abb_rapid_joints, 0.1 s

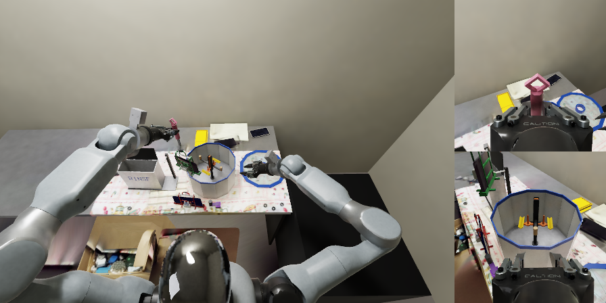R joints -122 -26 87 98 81 -24 -30, 567 -163 255, 43 63 -65, 83 -56 1, 44. L joints 65 66 -47 -97 -148 29 12, 587 130 546, 71 -39 -59, -48 -88 0, 20. Camera -51 -62 1164, 64 -2 -77, -5 -100 -2
T_ROB_R: MoveAbsJ [-121.6,-25.7,86.6,97.7,81.0,-24.3,-30.2], vmax, fine, tool0;
T_ROB_R: g_MoveTo 44.1;
T_ROB_L: MoveAbsJ [64.9,65.6,-46.6,-96.6,-147.6,29.0,11.8], vmax, fine, tool0;
T_ROB_L: g_MoveTo 19.9;

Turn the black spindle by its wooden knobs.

T_ROB_R: g_MoveTo 43.9;
T_ROB_L: MoveAbsJ [71.3,67.5,-49.6,-95.2,-145.9,24.5,13.9], vmax, fine, tool0;
T_ROB_L: g_MoveTo 0.0;
